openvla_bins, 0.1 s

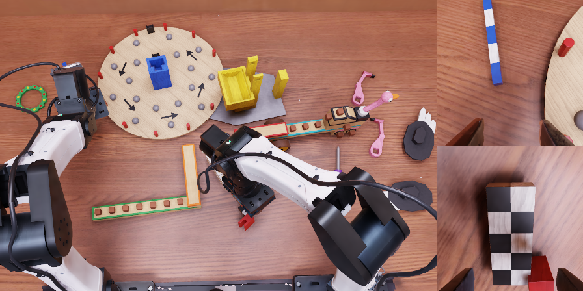R 73 128 851, 15 50 85, 60 64 -48, 52. L -328 -111 906, -28 -32 90, 94 -30 18, 36. Camera 895, 1 -33 -95

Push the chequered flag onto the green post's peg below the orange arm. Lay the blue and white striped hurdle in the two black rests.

128 128 128 128 128 128 149 124 123 131 130 127 124 101
